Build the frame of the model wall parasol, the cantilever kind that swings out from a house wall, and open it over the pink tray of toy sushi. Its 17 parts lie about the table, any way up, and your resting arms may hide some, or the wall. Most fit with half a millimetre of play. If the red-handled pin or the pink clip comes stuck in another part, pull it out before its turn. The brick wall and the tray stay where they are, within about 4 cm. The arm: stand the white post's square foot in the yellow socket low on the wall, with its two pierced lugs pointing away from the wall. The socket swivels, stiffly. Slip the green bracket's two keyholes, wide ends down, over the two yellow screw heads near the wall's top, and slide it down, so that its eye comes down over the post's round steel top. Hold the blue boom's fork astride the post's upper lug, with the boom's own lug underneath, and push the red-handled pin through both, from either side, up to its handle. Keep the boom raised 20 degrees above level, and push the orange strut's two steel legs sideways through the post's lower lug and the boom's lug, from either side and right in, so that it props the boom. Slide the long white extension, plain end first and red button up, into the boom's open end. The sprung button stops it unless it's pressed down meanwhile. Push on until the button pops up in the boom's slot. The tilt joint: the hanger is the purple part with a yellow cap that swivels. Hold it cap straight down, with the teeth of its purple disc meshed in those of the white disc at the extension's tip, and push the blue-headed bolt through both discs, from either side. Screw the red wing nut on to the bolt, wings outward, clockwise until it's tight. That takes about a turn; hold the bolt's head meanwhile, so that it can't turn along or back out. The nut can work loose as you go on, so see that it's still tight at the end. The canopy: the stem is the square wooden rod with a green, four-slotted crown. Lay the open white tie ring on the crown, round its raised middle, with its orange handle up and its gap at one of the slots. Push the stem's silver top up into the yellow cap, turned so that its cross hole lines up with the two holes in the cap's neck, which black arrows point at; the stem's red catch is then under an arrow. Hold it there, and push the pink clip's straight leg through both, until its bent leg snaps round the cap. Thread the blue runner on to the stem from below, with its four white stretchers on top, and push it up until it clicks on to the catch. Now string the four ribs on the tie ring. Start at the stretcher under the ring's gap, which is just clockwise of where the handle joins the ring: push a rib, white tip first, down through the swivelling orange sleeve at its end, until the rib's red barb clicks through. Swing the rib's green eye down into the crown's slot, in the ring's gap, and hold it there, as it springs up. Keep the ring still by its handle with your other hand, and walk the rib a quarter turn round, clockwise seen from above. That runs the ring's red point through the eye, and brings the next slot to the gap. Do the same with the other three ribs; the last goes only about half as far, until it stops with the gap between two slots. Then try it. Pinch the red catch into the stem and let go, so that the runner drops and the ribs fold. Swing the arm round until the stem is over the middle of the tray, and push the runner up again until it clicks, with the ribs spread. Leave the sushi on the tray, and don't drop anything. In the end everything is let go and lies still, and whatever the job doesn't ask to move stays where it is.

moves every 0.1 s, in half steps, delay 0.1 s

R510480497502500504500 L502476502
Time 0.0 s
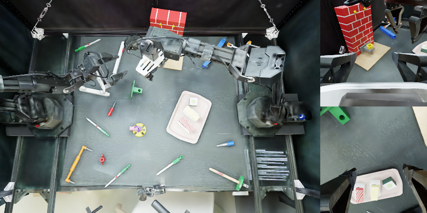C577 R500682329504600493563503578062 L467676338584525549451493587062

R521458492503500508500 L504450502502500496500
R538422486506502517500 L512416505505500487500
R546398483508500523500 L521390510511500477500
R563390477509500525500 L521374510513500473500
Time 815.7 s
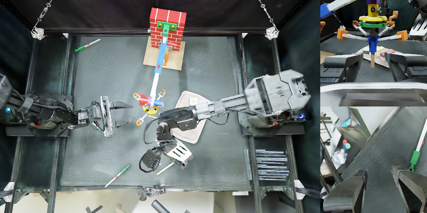C577 R523690239530574440444565552031 L479682290598509517483500599037

R499544506536488482500 L496510500
R497542510538488484500 L496510500
R495538510540490486500 L496510500
R493536509541490488500 L496508500
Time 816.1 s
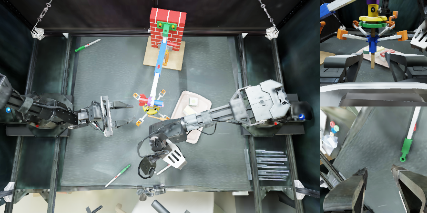C577 R524698241544581461449558563031 L479682290598509517483500599037

R487534509541492492500 L494510499
R483532508543494496500 L496508500
R477524504542496502500 L496510498
R474518501544498507500 L496508500
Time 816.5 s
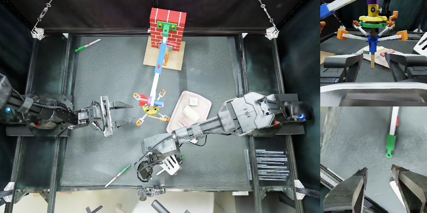C577 R522705244550585485450543575031 L479682290598509517483500599037

R463506488538500518500 L496508500
R454492475533500528500 L496508500
R448474460522500537500 L496508498
R447464450512500539500 L496508500
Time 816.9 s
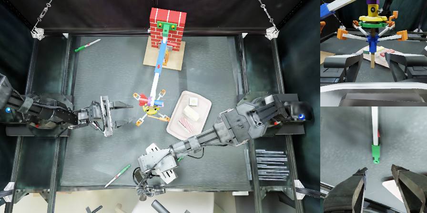C577 R516707242542591502447522582031 L479682290598509517483500599037

R456464459505500533500 L496508500
R462472462503500532500 L496508498
R464476462501500530500 L496506500
R466474462499500530500 L496508500
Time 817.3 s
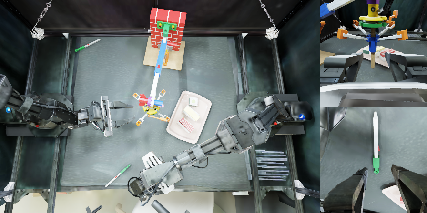C577 R510705235525597508445507583031 L479682290598509517483500599037

R475480471498500522500 L498506498
R482488482496500516500 L496508500
R487494493497500510500 L498508498
R493496493497500508500 L496508500
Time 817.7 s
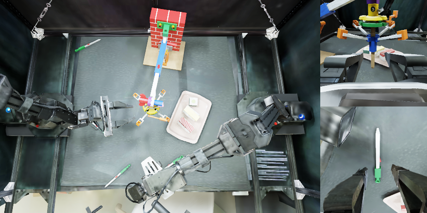C577 R507706232518598507444504583031 L479682290598509517483500599037

R494500495497500506500 L498506500
R496502496497500506500 L498506498
R496504496499500506500 L498506498
R496500496 L498506498
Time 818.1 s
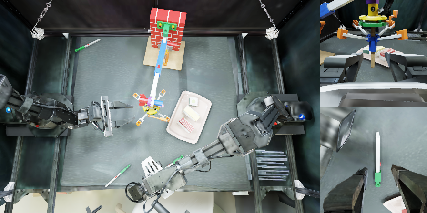C577 R507708232517598507444504583031 L479682290598509516483500599037

R496494496 L496506500
R497494494 L498506500
R499492494 L498506500
R499492494 L498506500
R498492496 L498506500
R497492494 L498506500
R497492494 L496506500
R494490495 L498506498
R497492494 L498508498
R496490496 L498506498
R497490494 L498506500
R496492496 L498506500
R496492496 L498506500
R497490494 L498506500
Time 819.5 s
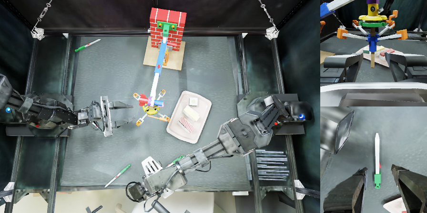C577 R507709233516598507444503583031 L479682290598509516483500599037

R498490496 L496508500
R498490496 L498506500
R498490496 L498506500
R496490498 L498506498
R496490498 L498506500
R496490498 L498506502
R496490498 L498506498
R498490498 L498506500
R496490498 L498506500
R498490496 L498506500
R498488496 L498506498
R498490498 L498504500
R498492498 L498504500
R496492500 L498506500
R498490498 L498506500
R498490500 L498504500
R498498498 L498506498
R498504500500500504500 L498506498
R500506502 L498506500
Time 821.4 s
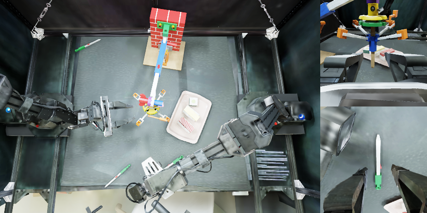C577 R507709232515599507444502583031 L479682290598509516483500599037

R500508500 L498506500
R502506502 L498506500
R502510500502500502500 L498506500
R502510502 L498504500
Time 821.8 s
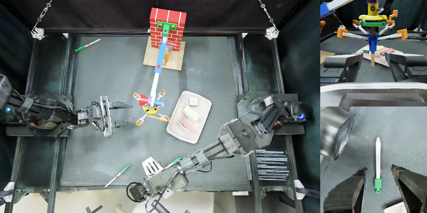C577 R507712232514599508444502583031 L479682290598509516483500599037

R502512498 L498504500
R502514500502498502500 L498504500
R502512502 L498506498
R504514498 L498506500
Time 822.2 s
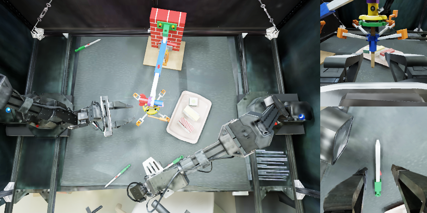C577 R507713232513599508444500583031 L479682290598509516483500599037

R504518500 L498504500
R502516500 L498504500
R502520502 L498506500
R504524502
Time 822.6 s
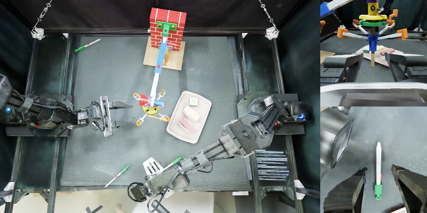C577 R507714232512599508443500582031 L479683290598509516483500599037

R504524500
R506528505 L498504500
R506530505
R506532505 L498504500
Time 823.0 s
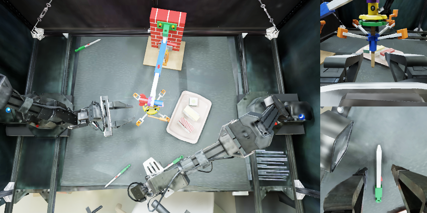C577 R507716232511599508443500582031 L479683290598509516483500599037

R506524505
R506520505
R504516502502500496469
R506518505502500496469
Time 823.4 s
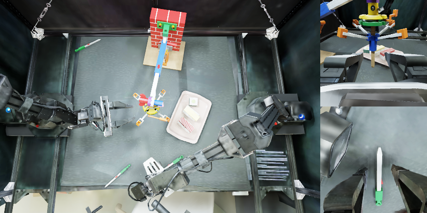C577 R507718232511599508443500582017 L479683290598510516483500599037

R506516505502500496483
R504514502502500498494
R504514502502500498494
R504514502502500498494
R504512502
R504514502
R506514503
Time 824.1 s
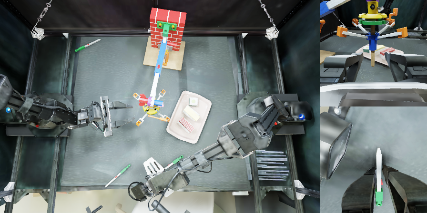C577 R507718232511599508444499583006 L479683290598510516484500599037

R506514503
R506512503
R500500500500500500494
R500500500
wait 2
R500484500
R500466500
R498452498
R494440495
R494438499500502504494
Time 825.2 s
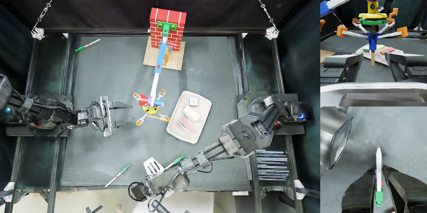C577 R508713232512599509444499583006 L479683290598510516484500599037

R494440503502504502494
R492454515506510501494
R491464523510516499494
R492478537514524498494 L508502481494508501500
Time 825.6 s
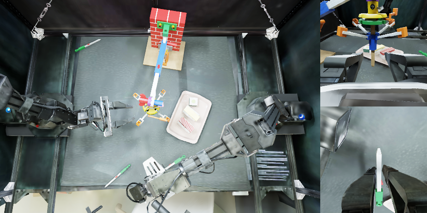C577 R508706234513598512448496585006 L479683290598510516484500599037

R491486547516528498494 L514504461487514505500
R491492565524530499494 L523504438481522508500
R494492578530530497494 L528500423477528510500
R494496558522520498494 L524494442483520504500
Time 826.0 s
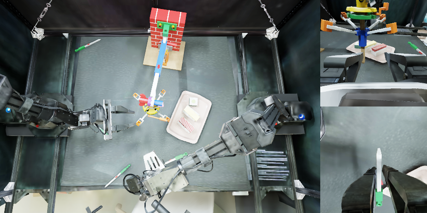C577 R507702242516596523463485592006 L481686281598517504495508600037

R498480552518504500494 L520490448485518504495
R502460553518492504494 L520488444483520506495
R510442559522486504494 L521488434483522508500
R505450543516490504494 L517486454490514503500
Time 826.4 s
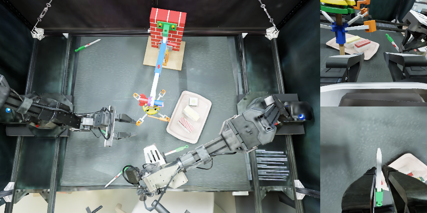C577 R507697250515593533462474589006 L483687272597523491506516598033

R508448539514484503494 L513484449489516507500
R514440540514476503494 L513484439485520510500
R516436538513474505494 L513482437485522510500
R518432538514470503494 L509482431489524513500
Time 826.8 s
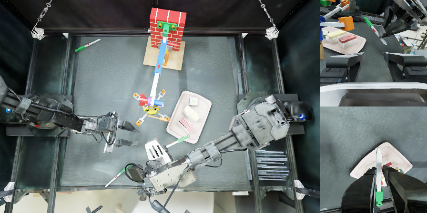C577 R509687257509590542453467582006 L484687263593529479514524596033

R520432540516468504494 L508482426492526517500
R516444534514474503494 L507482436492522515500
R516444536514472503494 L504476442498520518500
R520440540516468502494 L502474442502520522500
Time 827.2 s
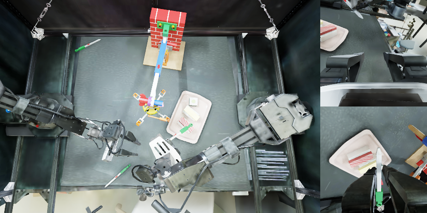C577 R512677263499587549440460570006 L484687252585539466523530592033

R516450534514474501494 L503474454502514518500
R516452536518474500494 L505468472510508517500
R517450544522468500494 L508458485516502520500
R512460536518476500494 L507462491513500513500
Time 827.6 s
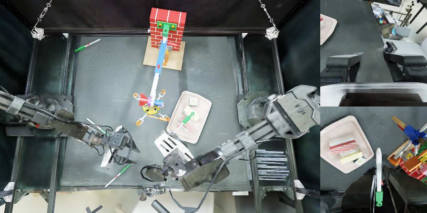C577 R515667269489582555429454554006 L483685246576554463524529593033

R512458539520476500494 L515446512517490510500
R513456550526472501494 L523434533523480509500
R510452555528470501494 L531416550528474499500
R507456551530470501494 L532410556529472491500
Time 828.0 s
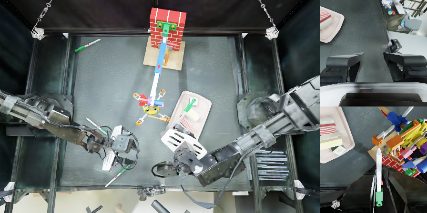C577 R517658276478575562422448535006 L484679250573564477513520597033

R504468541524478499494 L527422545521478490500
R502472538526480499494 L525422547515476490500
R500474540528480499494 L523416549512472485500
R498476536526480499494 L523416547510472485500
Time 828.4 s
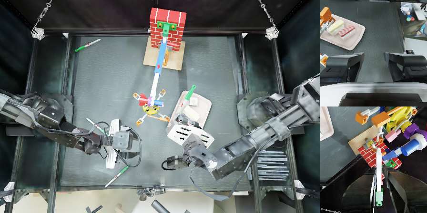C577 R518651283469566569419444517006 L488669259577563496498508600033

R496476538528482499494 L519416544510474483500
R494476538530482499494 L519410548508472481500
R492482533530484497494 L517414544506474481500
R488482533530484497494 L513412546504472478500
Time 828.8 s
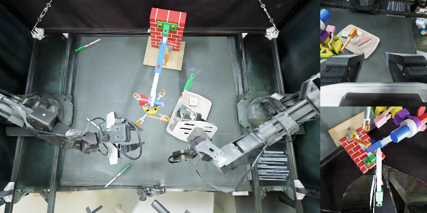C577 R518646289461555574418443500006 L490659267581557512483503598033

R486484533532482497494 L513406548505470476500
R487486529530484497494 L509412543504474478500
R485486531532486497494 L505410543502474478500
R483484530535486496494 L505406547501472474500
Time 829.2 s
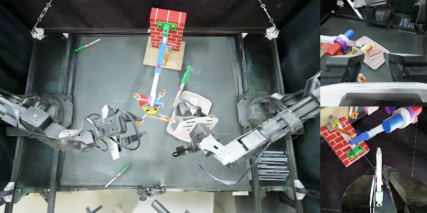C577 R516642293453543577419444482006 L491648274583549527468502595033

R485488527530488497494 L504412543501474476500
R483486524533486495494 L500412542501476476500
R484486522535484494494 L497406544501474472500
R484490518531486493494 L496412540501476474500
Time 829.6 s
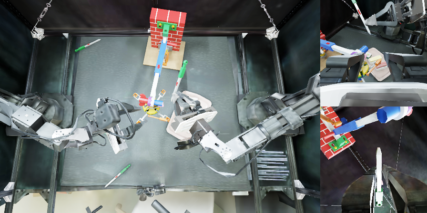C577 R514639296446531578421449465006 L491637281583539540455506589033

R486492517531488495494 L494412540499474472500
R486490517531488495494 L491408543499472470500
R489494513527490495494 L492418539499476474500
R489496511525492495494 L490416541499476472500
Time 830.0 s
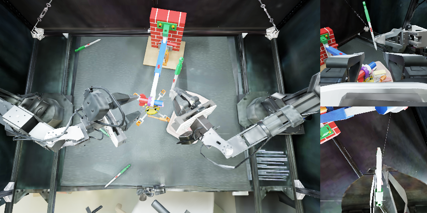C577 R512636297440520577424455452006 L490626287581528552444512582033

R489498509525492493494 L487410545497472468500
R489502507519494494494 L490426535499478474500
R493504505513498495494 L517452530498482478500
R494506503509500495494 L543472529498484478500
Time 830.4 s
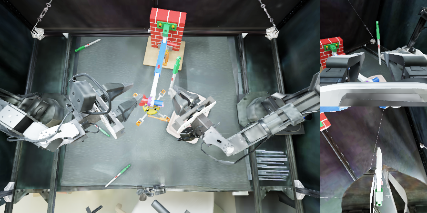C577 R511635298437515576426460446006 L489617292578519560437522575033

R495508506507502495494 L555488534500486484500
R496508504506500497494 L552496538501490490500
R496508504506500497494 L545496533501494494500
R495508506506502497494 L537496528499496494500
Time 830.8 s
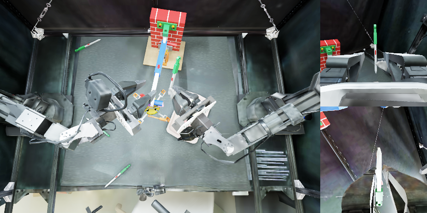C577 R512634298437515576426461446006 L499620295576516563435524572033

R494510503506502497494 L524490523499496494500
R494510503506502497494 L517484526501496494500
R494510503506502497494 L515480526501496494500
R494508503506502497494 L515478530501496492500
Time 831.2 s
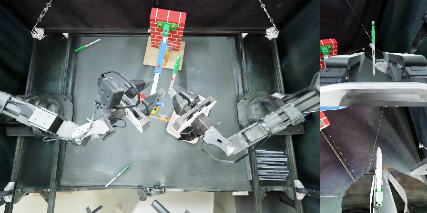C577 R512634298437514576426461446006 L503622297576516563436524572033

R494508503506502497494 L513480528499496492500
R494510503504500496494 L511478527501494494500
R492510503506500497494 L511478525501494494500
R494510503506502497494 L511480527501494494500
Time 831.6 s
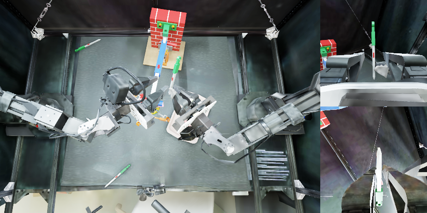C577 R512634298437514576426461446006 L505622298576516563435525572033

R495510506506502497494 L506478523501496494500
R494512503505502494494 L502476520501496494500
R494512503505500494494 L498476516499496494500
R494508503504502496494 L498476516501496494500
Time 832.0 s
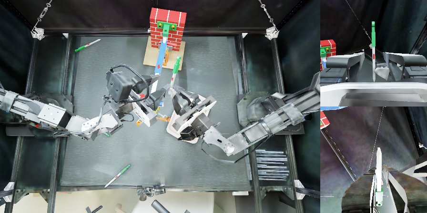C577 R512634298436515576426460446006 L506622299576516563435525572033

R494510503506502497494 L498474516501496494500
R493508505506502497494 L498476516501496494500
R494508503506502497494 L498476516501494494500
R494510503506502497494 L496476518501494494500
R494508503506502497494 L496474516501496494500
R494510503506500497494 L498474516501496494500
R494510503506500497494 L496474516501496494500
R494510503506502497494 L496474518501494494500
R494510503506502497494 L498476518501494494500
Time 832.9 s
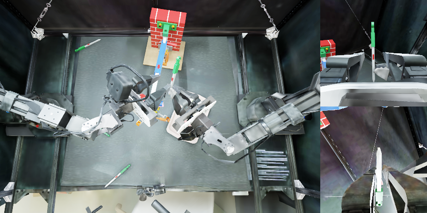C577 R512635298437514576426461446006 L506622299576516563436525572033

R494508503504502496494 L496476516501496494500
R494510503504502496494 L498476516501496494500
R494510501504500496494 L496476516501496494500
R494508503506502497494 L496476516501496494500
R494508503506502497494 L496476516501496494500
R494508503506502497494 L496476518501494494500
R492510501506500497494 L496476516501494494500
R494510503506500497494 L496478518501494494500
R494510503504502496494 L496474516501496494500
R494510503504502496494 L498476516501496494500
R494510503504502496494 L498476516501496494500
R494508503506502497494 L496476516501496494500
R494510503506502497494 L496478516501496494500
R494508503506502497494 L500474520501496494491
R494508503504500496494 L503472525499494494491
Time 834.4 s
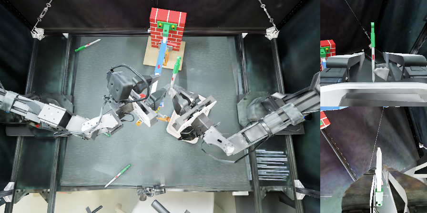C577 R512635298437514576426461446006 L506622299577516562436525572029

R492508503504500496494 L505472525499494494494
R494508503504502496494 L505472527501494494500
R495508506506502497494 L507472527500494496500
R493506505506502497494 L505470527501494494500
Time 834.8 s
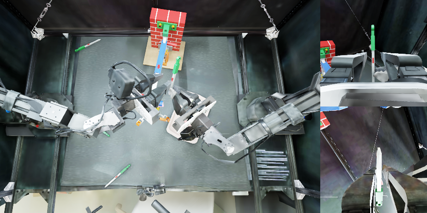C577 R512635298436515576426461446006 L508621301576516563435526572024

R494508503506502497494 L505468529501494494500
R494508503504502496494 L507470529501494494500
R494508503506502497494 L505472527501494494500
R494508503506502497494 L505470527501494494500
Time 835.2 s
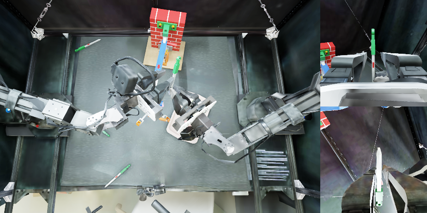C577 R512635298437515576426461446006 L509620303575515564435526571024

R494508503506502497494 L505470527500494496500
R494508503504502496494 L505472527500494496500
R494508501504500496494 L505468529501492494500
R494508503506502497494 L505470529501492494500
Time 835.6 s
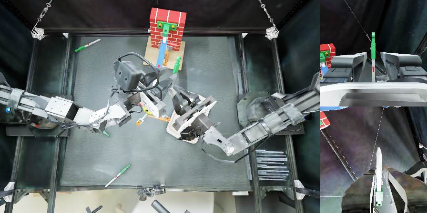C577 R512635298437515576426461446006 L511619305575515565434526570024

R494508503506502497494 L503470526501494494500
R494508503506502497494 L503472528501494494500
R492508503506500497494 L505476529501496494500
R492508503506500497494 L507478527500496496500
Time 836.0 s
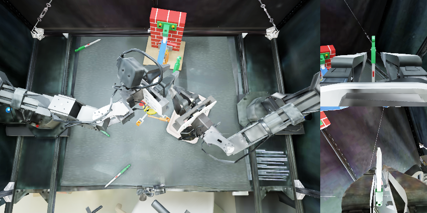C577 R512635298437514576426461446006 L512619307574515565433526570024

R494508503504502496494 L507478527500496496500
R494508503504502496494 L507478527500494496500
R494508503504502496494 L505478527501494494500
R492508501506502497494 L502482520501496494500
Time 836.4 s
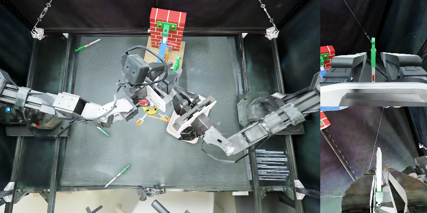C577 R512635298437515576426461446006 L514619309574516565433525570024

R494508503506502497494 L499488514500498496500
R494506503506502497494 L497488508
R492508503506502497494 L495494508500498498500
R492508503504500496494 L495494510
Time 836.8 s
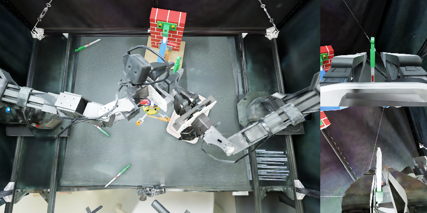C577 R512635298437515576426461446006 L515620308574516565433525570024

R492506503506500497494 L495488512
R494508503506502497494 L495488510
R494506503506502497494 L495486510
R494508503506502497494 L495486512
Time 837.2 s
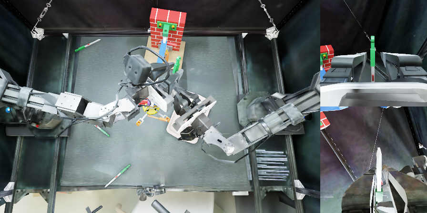C577 R512635298437515576426461446006 L515620308575516565434525570024

R494508503506502497494 L495486512
R494508503506502497494 L495486512
R492508501506500497494 L495486512
R492508503504500496494 L495488508
R492508503506502497494 L497488510
R494508503504502496494 L497488506
R494508503506502497494 L497488506
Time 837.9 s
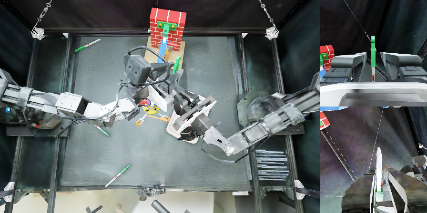C577 R512635298437515576426461446006 L515620308574516565433525570024

R494508503506502497494 L497488508
R494508503506502497494 L497488508
R494510503504502496494 L497488506
R494508503504502496494 L497486508
R494508503506502497494 L497490506
R492506503506500497494 L497488506
R492508503506500497494 L497488506
R494508501504500496494 L497488508
R494508503504502496494 L497488506
R494506503506502497494 L497488508
R494506503506502497494 L497488508
R494508503506502497494 L497490506
R494508503506502497494 L497488506
R494508503506502497494 L497490508
R492508503506502497494 L497490506
R494508503506502497494 L498490504
R492508501504500496494 L498492504
R492508503506500497494 L498490504
R492510503506500497494 L497486508
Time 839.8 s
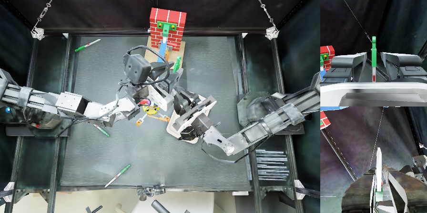C577 R512635298437515576426461446006 L515620309574516565433525570024

R494508503504502496494 L497482508
R494508503504502496494 L497480510
R494508503506502497494 L497480506
R494506503506502497494 L498486504
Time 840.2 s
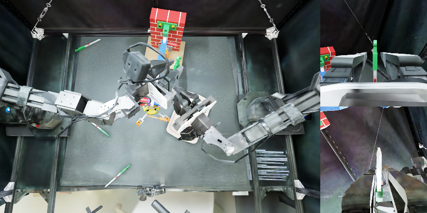C577 R512635298437515576426461446006 L515618310574515566433525569024

R494506503506502497494 L498486502
R494508503504502496494 L498492500
R494508503506502497494 L498500496
R494508503506502497494 L499506494
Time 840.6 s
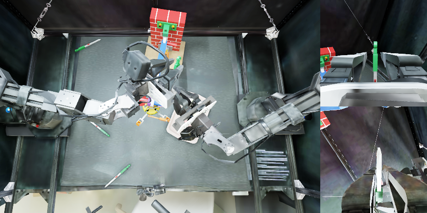C577 R512635298437515576426461446006 L515618310574515566433526569024

R492506503506500497494 L499504494
R494508503506500497494 L499506494
R494508503506502497494 L499504494
R494508503506502497494 L498506496
